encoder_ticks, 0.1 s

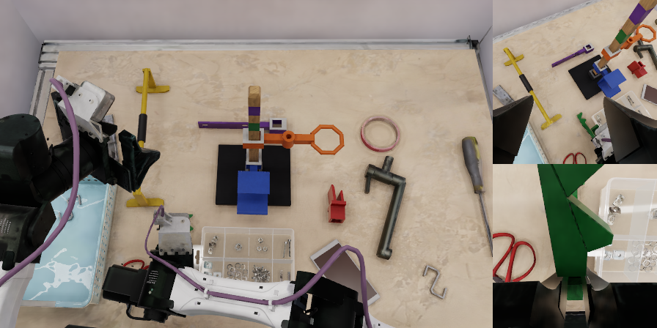R joints 79 134 113 -61 32 75, 157 148 46, 53 0 -84, 2 -100 1, 16. L joints -6 64 75 -35 26 6, 317 197 338, 76 -53 -38, -54 -83 9, 88. Camera -7 1 983, 40 2 -92, 0 -100 -2
2943,3572,3331,1354,2413,2898,16,1975,2775,2897,1645,2348,2120,88

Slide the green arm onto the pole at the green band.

2940,3549,3399,1286,2427,2837,0,2025,2676,2832,1483,2140,2048,89
